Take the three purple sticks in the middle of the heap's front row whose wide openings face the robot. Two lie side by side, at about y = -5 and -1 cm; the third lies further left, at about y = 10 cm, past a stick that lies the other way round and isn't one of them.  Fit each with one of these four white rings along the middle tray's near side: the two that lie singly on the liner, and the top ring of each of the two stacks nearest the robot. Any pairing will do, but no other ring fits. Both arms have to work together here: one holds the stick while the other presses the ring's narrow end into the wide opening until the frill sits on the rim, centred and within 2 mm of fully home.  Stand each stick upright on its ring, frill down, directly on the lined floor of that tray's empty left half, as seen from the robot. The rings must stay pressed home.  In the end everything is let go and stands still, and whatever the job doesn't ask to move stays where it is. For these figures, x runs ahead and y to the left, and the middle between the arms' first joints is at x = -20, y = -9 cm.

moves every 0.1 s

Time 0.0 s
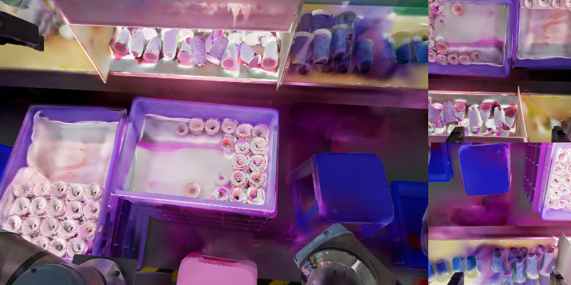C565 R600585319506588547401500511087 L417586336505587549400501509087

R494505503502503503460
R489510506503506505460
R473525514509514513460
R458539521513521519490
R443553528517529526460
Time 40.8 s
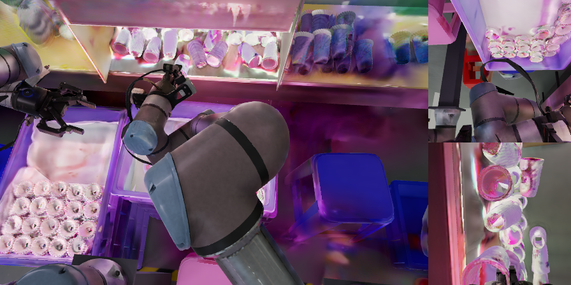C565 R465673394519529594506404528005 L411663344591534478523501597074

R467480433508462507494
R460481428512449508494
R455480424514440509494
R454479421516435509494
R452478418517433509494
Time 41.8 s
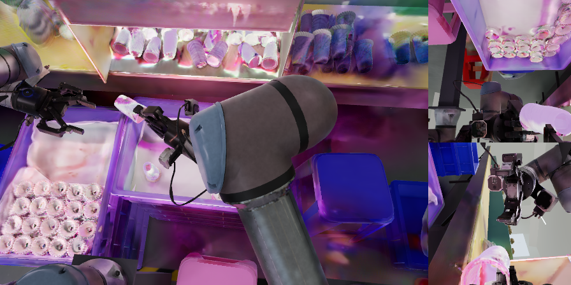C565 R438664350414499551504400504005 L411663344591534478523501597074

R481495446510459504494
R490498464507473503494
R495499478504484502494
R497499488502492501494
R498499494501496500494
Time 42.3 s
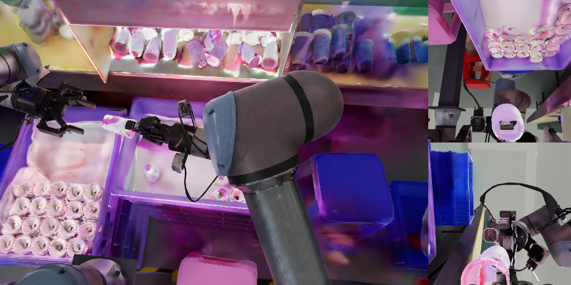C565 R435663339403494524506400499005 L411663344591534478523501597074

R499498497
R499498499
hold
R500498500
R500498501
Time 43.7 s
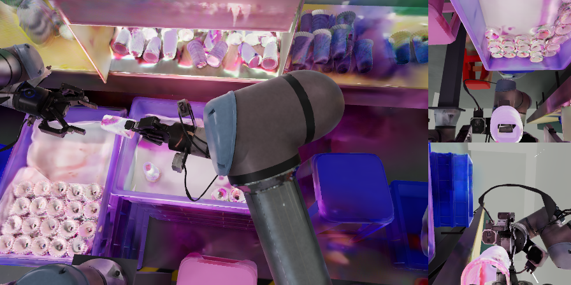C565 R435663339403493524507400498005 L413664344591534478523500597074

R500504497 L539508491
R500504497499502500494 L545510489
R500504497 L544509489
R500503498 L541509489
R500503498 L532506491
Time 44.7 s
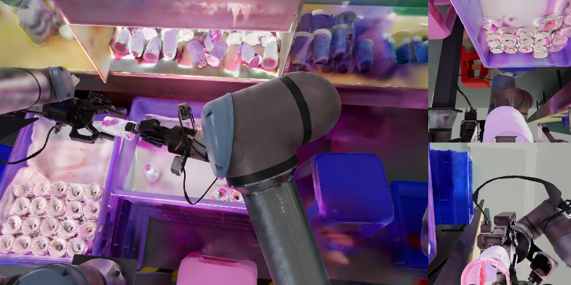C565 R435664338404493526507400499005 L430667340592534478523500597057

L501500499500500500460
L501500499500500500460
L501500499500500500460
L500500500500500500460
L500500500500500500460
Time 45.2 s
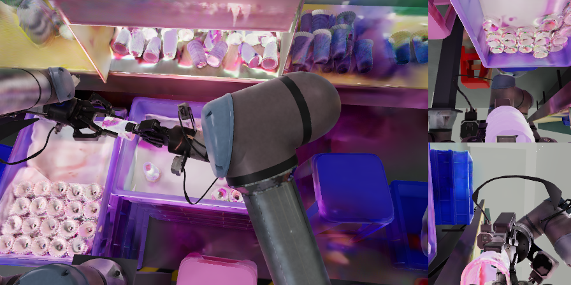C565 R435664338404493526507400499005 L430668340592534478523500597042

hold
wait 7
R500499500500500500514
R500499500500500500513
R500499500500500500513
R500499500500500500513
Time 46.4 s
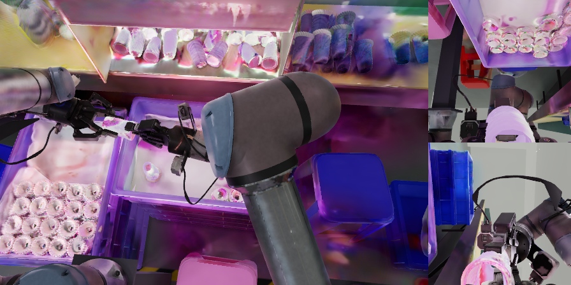C565 R435664338404493526507400499015 L430667340592534478523500597042

R500499500500500500508
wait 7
R504501499
R508502498
R519505496
R530508495500501498500
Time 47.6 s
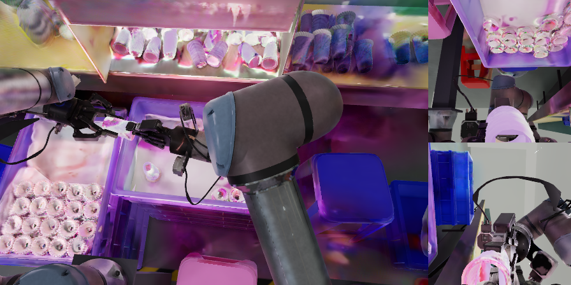C565 R436664338404494526506400499018 L430668340591534478523500597042

R546517496499506491500
R559525497497511485500
R574537498495517474540
R585548498493521465540
R587554496492519458540
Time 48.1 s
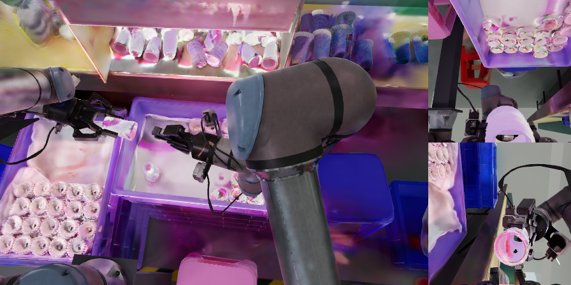C565 R455673338408513538488401503024 L430667340592534478523500597042

R587558493492515454540
R575555489492504455539
R564551486491494456525
R553546484490484459511
R545541483490478461510
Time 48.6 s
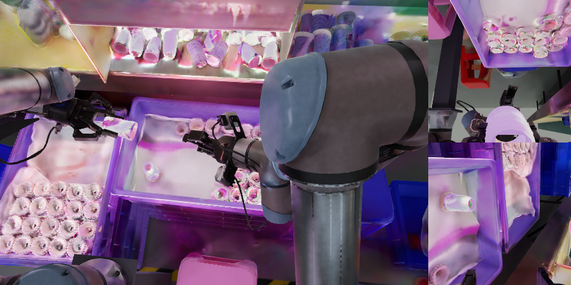C565 R476688336426555539445417511066 L430667340592534478523500597042

R542540482488473460500
R541540482487469459500
R544541481486465456500
R547541480484462453500
R550541479483459450500
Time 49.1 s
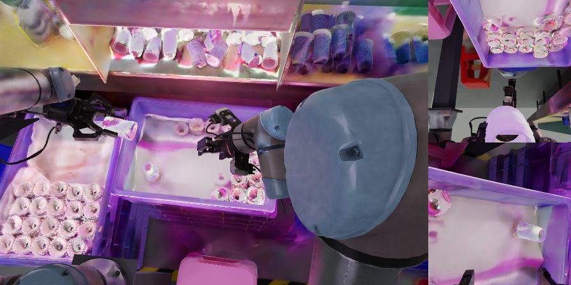C565 R489702332451587509413451497068 L430667340592534478523500597042

R553541478482457448500
R550542479484460452500
R547544481485464456500
R538548482489473467500
R530550484492481477500
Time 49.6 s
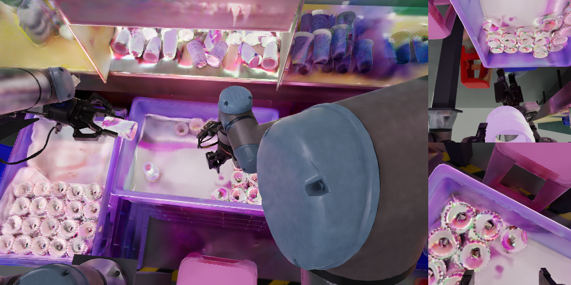C565 R503715325498599484406492466068 L430667340592534478523500597042

R521544487495488486500
R514537490497493492500
R508526494499497496500
R504516497
R502509498
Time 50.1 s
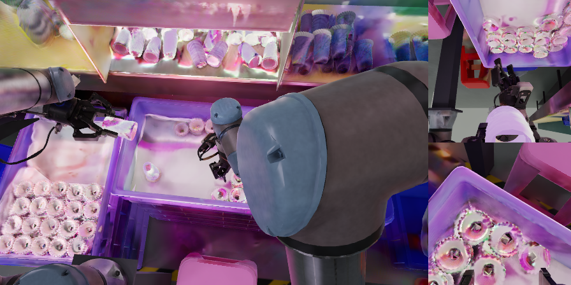C565 R507725323508598481409500459068 L430667340592534478523500597042

R501505498
R501503499
R500503499
R500502500
hold
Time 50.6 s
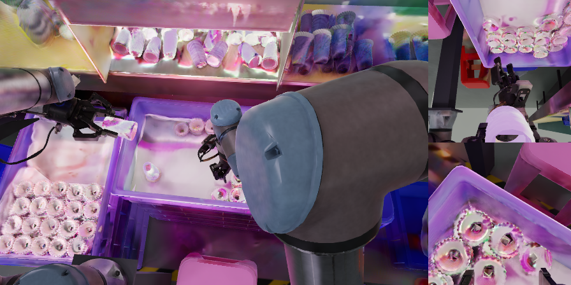C565 R507726322508598481409500459068 L430667340592534478523500597042

hold
hold
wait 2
R501500500500504500495
R503500499499508501495
R506501498497520501495
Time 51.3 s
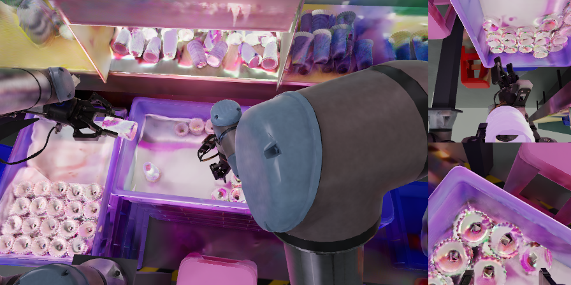C565 R507726322508598481408500462067 L430667340592534478523500597042

R510502496495531501490
R514502494493545501500
R516503493492555501500
R518503492491562502500
R519503492491566502504
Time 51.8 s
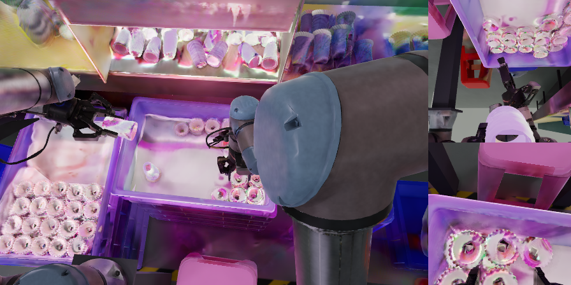C565 R511727321496596473400497507059 L430667340592534478523500597042

R518502493491563502505
R517502494491560502505
R513501495493548501505
R510500497494538501500
R507500498496525501500
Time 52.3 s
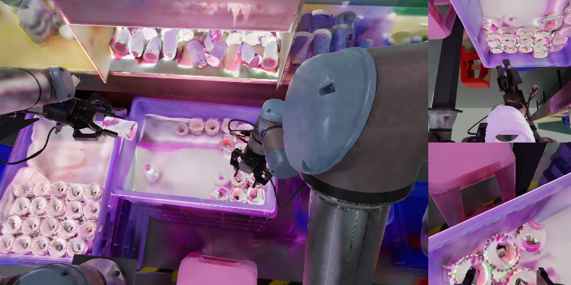C565 R516728319479594473420499560064 L430667340592534478523500597042

R504499499498515500500
R503499499499508500500
R501499499499504500500
hold
hold
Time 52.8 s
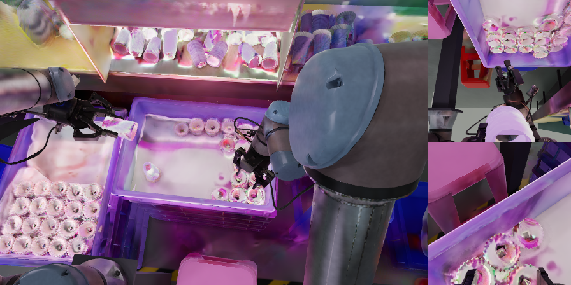C565 R517728319476593474426500567064 L430667340592534478523500597042

hold
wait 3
R499504498
R497507497
R493517492500501501500
R488526487
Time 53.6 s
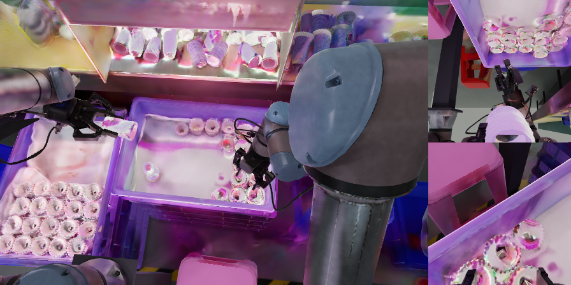C565 R516729318475593473427500568064 L430667340592534478523500597042

R485533483499502501500
R484537482
R486536483
R488533486
R490528489
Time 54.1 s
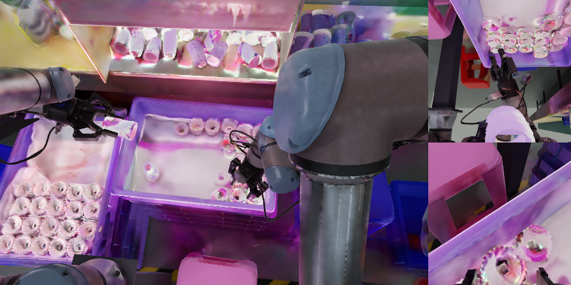C565 R512739313474593473428500569064 L430667340592534478523500597042

R492525492
R494521494
R495518496
R496516497
R497514498
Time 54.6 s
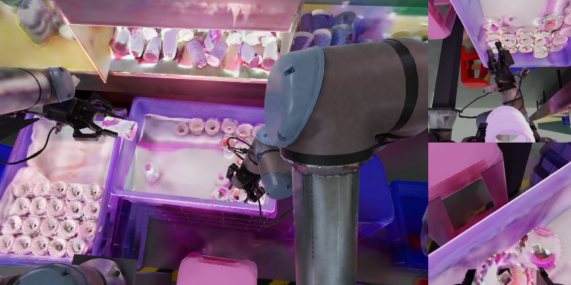C565 R510745311474593473428500569064 L430667340592534478523500597042

R497511499
R498509499
R498506500500500500460
R499504500500500500460
R499502500500500500460
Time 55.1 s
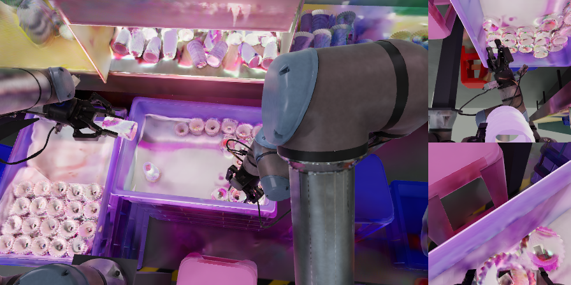C565 R510747311474593473428500569060 L430668340592534478523500597042

hold
R499501500500500500460
R499501500500500500460
R499501501500500500460
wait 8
R501498499
R501495500
R501486500
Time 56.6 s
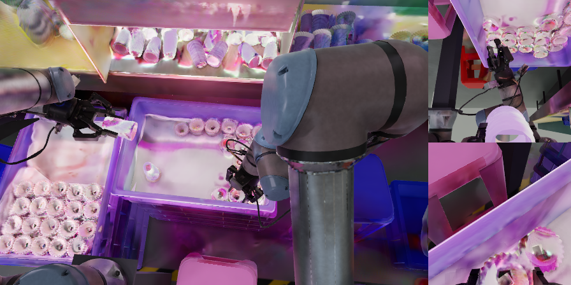C565 R509747311474593473428500569057 L430668340592534478523500597042

R501477501
R500461504
R500448508
R498435512503498501490
R496426516505496501490
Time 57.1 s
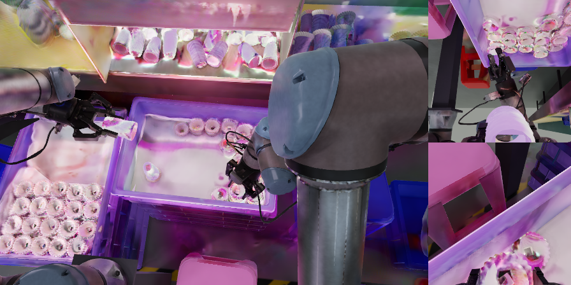C565 R509735313474593473428500569057 L430668340592534478523500597042

R489429517515488502490
R483435518523480503490
R475445518535471505490
R469453519544464506490
R464458518550459507490
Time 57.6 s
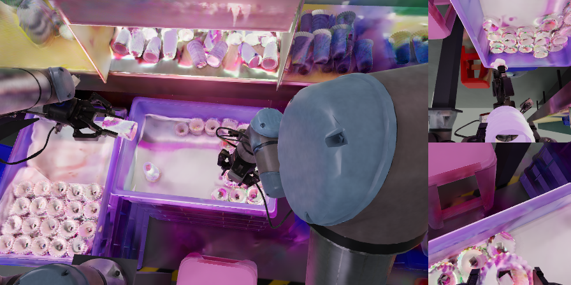C565 R503717319473596493415480548057 L430668340592534478523500597042

R462460518554456507490
R460460517556454507490
R460460517557454507490
R459460515557453507490
R459460515557453507490
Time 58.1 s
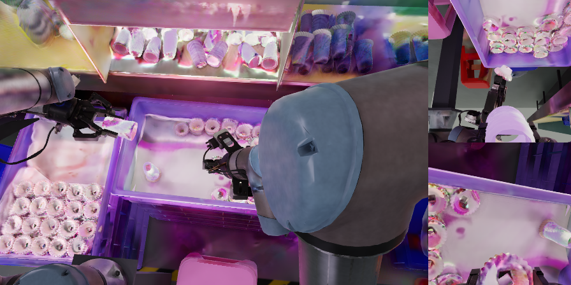C565 R491706325459585532409461486057 L430668340592534478523500597042

R459460514557453507490
R459460513557454507490
R457459513556455508490
R455459512555456509490
R445455514549458513490
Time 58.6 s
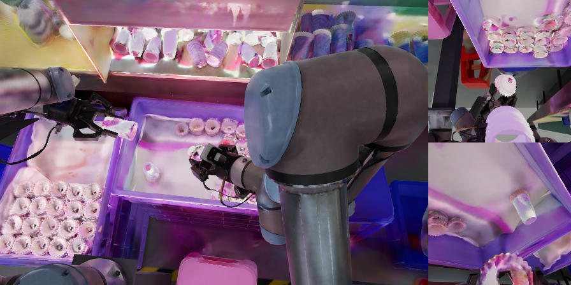C565 R477694330432556547434480428057 L430668340592534478523500597042

R436453515543460517490
R429451515532464520490
R424450515524467522490
R435457511516473519490
R447465508510479516490
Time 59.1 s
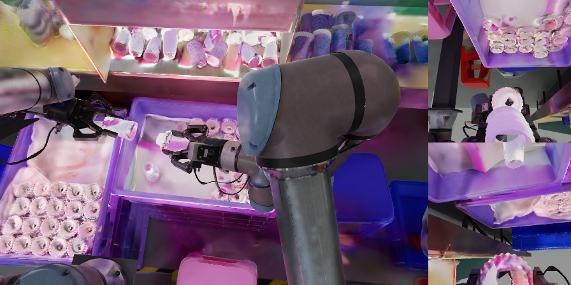C565 R457680335409525532467498406057 L430668340592534478523500597042

R465477505506486510490
R479486503503492506490
R489493501502496503490
R495496501
R498498500
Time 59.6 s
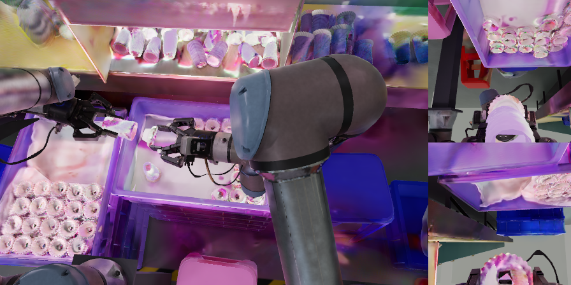C565 R450675335405518524476499403057 L430668340592534478523500597042

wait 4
R498498500
R495497501
R489493501
R484489503500499500490
R480488503
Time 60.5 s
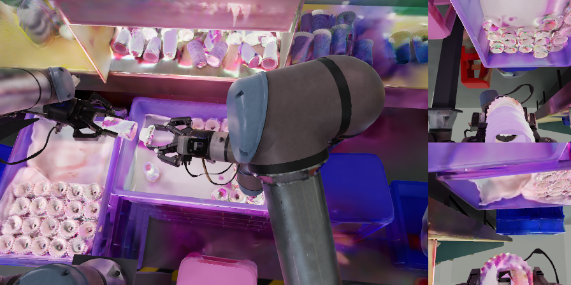C565 R447674336404518524476500403057 L430668340592534478523500597042

R478488504
R478490504
R480492505
R483494504
R486495504
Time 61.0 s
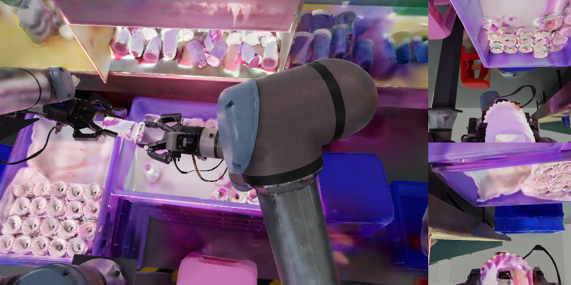C565 R441672337404518523477500403057 L430668340592534478523500597042

R488496504
R489497503
R492497503
R493497502
R495497501 L502500498
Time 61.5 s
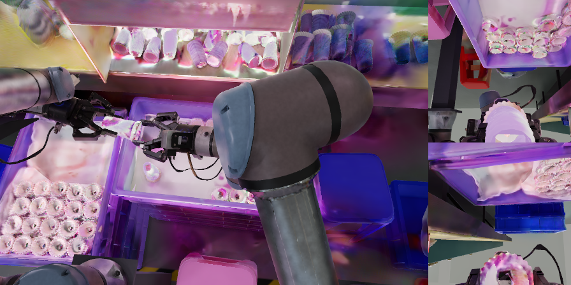C565 R439671337404518523477499403057 L430667340592534479523500597042

R496498500 L502500498
R497498500 L502500499
R497498500 L502500499
R498498500 L502500499
R498498500 L502500499
R498498500 L502500499
R498498500 L502500499
R498498500 L502500499
R498498500 L502500498
R499498500 L502500498
R499498500 L502500498
R499498500 L502500499
R499498500 L502500499
R499498500500500500514 L502500499
R499498500500500500513 L502500499
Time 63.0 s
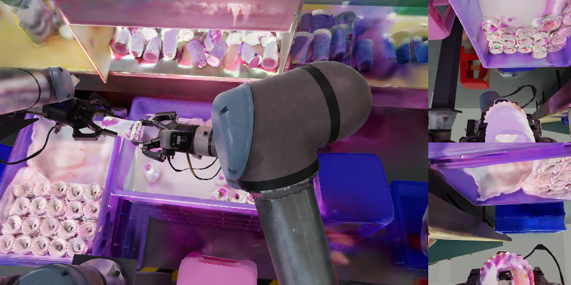C565 R438671338404518523476499403057 L430668340592534479523500597042

R499498500500500500513 L502500499
R499498500500500500513 L502500499
R499498500500500500512 L502500499
L500499499
hold
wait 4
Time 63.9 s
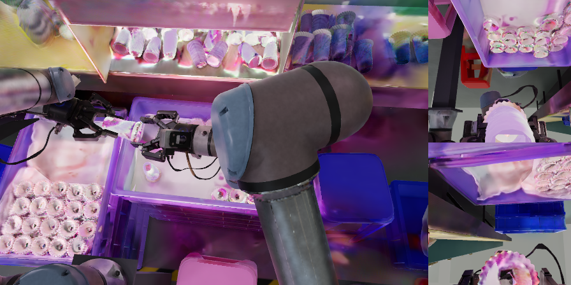C565 R438670338404518523476499403070 L430667340592534478523500597042

hold
R504501499
R507502498
R518504497499501500500
R528506496499502501500
R538505503495508506500
R545504510491514511500
R551502523483523519460
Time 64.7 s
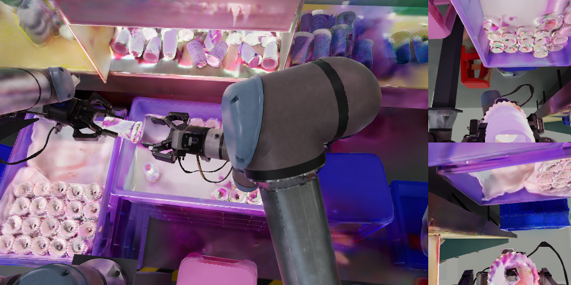C565 R447671338405515528471495404070 L430667340592534478523500597042

R555499533478531526460
R559496542473537533460 L501505502500500504490
R562493548470541538490 L501510503501500507490
R565491552468544541462 L504525508504501518490
R567490554467545543476 L506539513506502529490
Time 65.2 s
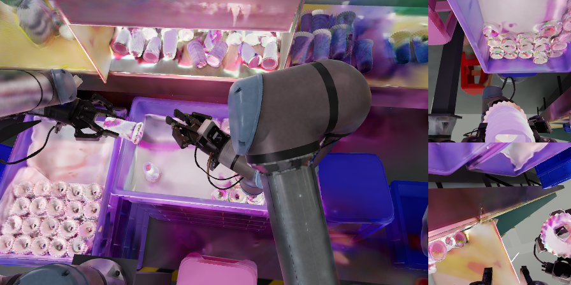C565 R464670352421499561446456428030 L431670340589540478524501597042

R568491554467546544490 L508557523509502543490
R569492554467546544491 L509570531512501554490
R569494553467547543500 L509579539515499562490
R569494553467547543500 L508584546518498568490
R568494552466547542500 L508585550520498569490
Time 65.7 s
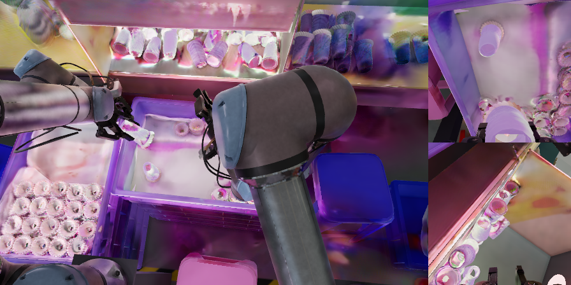C565 R484667369460500592452415479021 L433692348552584482526504596042

R568495551466547542500 L508585552521498570490
R564495547468545539500 L508588546520498561490
R561495543471543537500 L508591540518499552490
R549495533477535529500 L507594529514499536490
R538495525483528522500 L505598518509500523490
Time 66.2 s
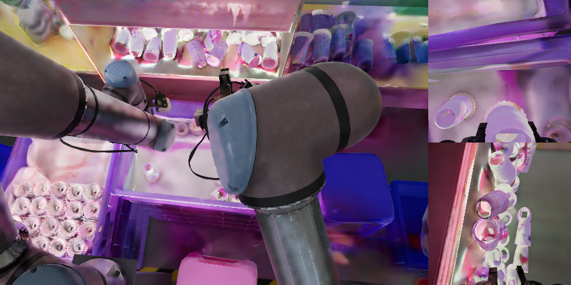C565 R503666383500524597490403524021 L435720361495600500523502597042

R525496515489518514500 L504589510506500513490
R515498508494511508500 L502580504503500507490
R508499504497506504500 L501562501501500503490
R504499502499503502500 L500547500
R502500501 L500533499
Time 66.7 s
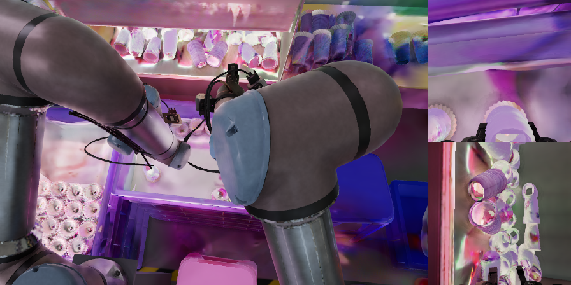C565 R507666386509531595503405531021 L435742363487599503523500597042

L500522500
L500515500
L501511500
L501508500
L501506500
